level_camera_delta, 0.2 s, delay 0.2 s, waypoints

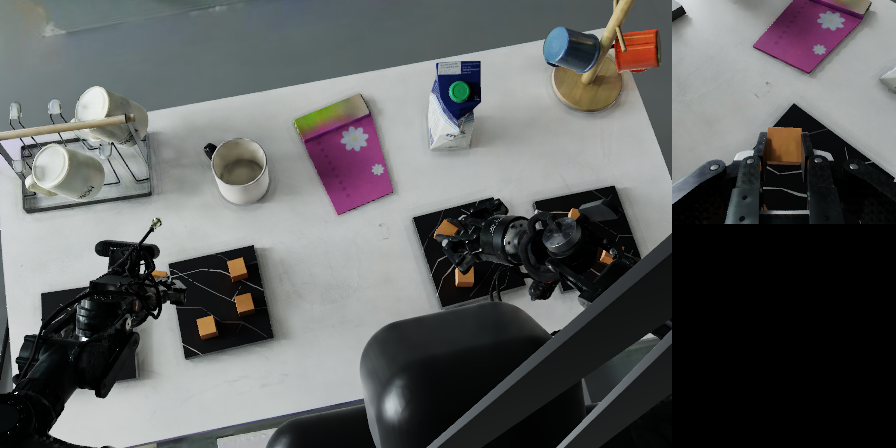R 187 1369 537, -54 75 38, 57 -1 82, 29. L -291 1369 451, 6 87 49, 99 0 -13, 28. Camera 1452, 0 93 37, 100 0 0

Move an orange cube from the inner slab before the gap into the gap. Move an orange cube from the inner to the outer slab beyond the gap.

R430497460500496501485 L423499482500499500487
